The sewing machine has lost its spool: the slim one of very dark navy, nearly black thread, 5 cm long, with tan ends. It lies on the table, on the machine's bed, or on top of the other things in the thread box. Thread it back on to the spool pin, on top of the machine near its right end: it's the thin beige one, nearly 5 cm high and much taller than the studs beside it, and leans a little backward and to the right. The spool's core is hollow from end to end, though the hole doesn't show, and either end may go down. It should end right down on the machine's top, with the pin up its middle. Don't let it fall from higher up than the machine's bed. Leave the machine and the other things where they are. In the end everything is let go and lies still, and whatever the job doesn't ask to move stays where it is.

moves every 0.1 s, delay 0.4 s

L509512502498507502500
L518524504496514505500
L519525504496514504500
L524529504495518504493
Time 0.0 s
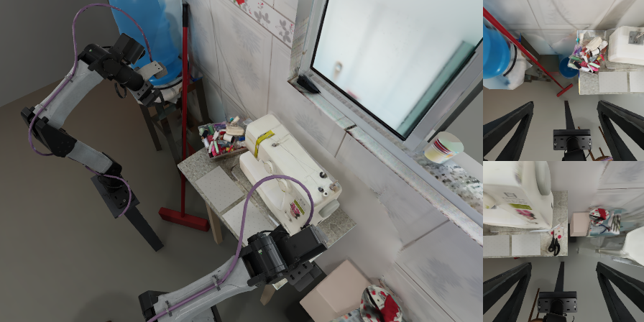C559 R538702303536589529559502419090 L432700439538588528561499420090

L527528502495521504493
L525522501496519502500
L527526501495521503500
L528526502495522502500
L524521500496519502500
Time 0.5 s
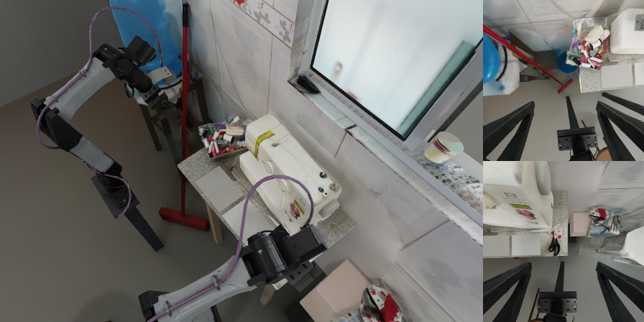C559 R538702303536589529559502419090 L438711442534593516547498412084

L526522501495521502493
L529521502495522501493
L525515501496519500500
L526521500495520501500
L527523499494522502500
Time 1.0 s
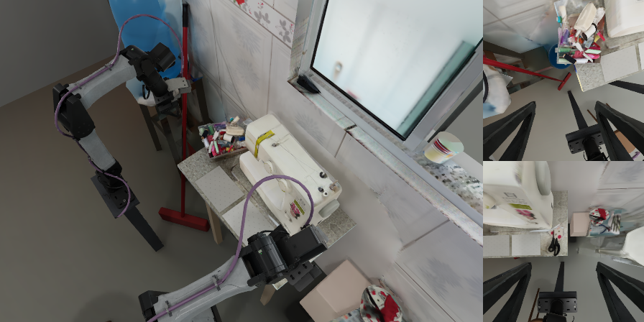C559 R538702303536589529559502419090 L445722443528596503529494405081

L524517499495519501500
L523521497493520503493
L520520496493519503493
L521519496493519503500
L513514492493514502500
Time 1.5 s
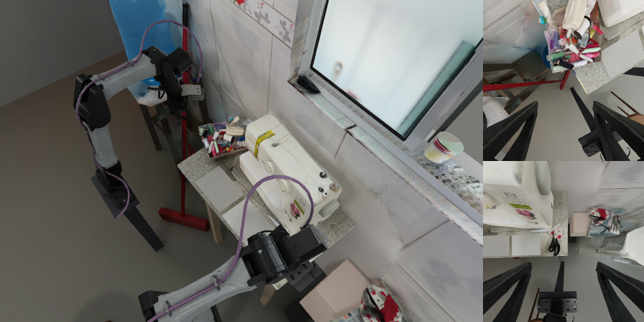C559 R538702303536589529559502419090 L455732447523597493507491401077

L509511490493512502500
L507507490493511502500
L509508491493510502500
L508510490493509503500
L505510488492508503500
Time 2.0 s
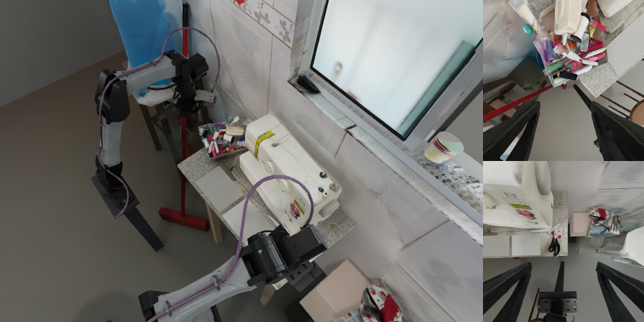C559 R538702303536589529559502419090 L462740449517598486489488401071

L505507489493508503500
L504506490493507502500
L505506489493507502500
L503506488493506502500
L502504488493505502500
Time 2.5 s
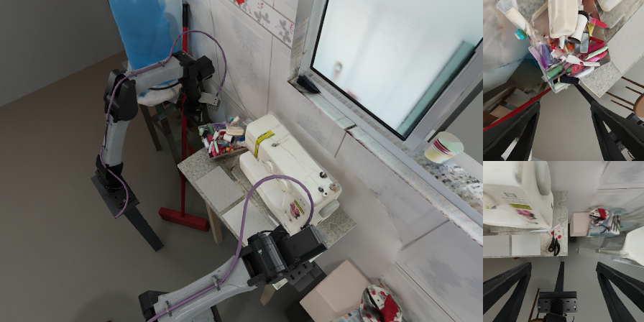C559 R538702303536589529559502419090 L465744450514598483482485403071

L500502488494504502500
L499500488494503502500
L499500488494502501500
L499500488494502501500
L499501489494502501500
